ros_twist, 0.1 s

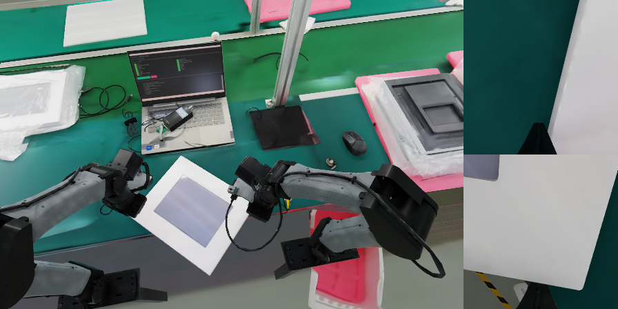R 142 -152 21, 1 17 -99, 83 -55 -9, 0. L 212 220 26, 6 7 -100, -54 -83 -9, 0. Camera -91 -36 817, 48 -8 -87, -17 -99 0

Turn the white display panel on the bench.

right_twist: {linear: {x: 0.027, y: -0.007, z: 0.001}, angular: {x: 0.01, y: 0.01, z: 0.20}}
right_gripper: {position: 0.000}
left_twist: {linear: {x: -0.038, y: -0.007, z: 0.001}, angular: {x: 0.02, y: 0.01, z: 0.21}}
left_gripper: {position: 0.000}
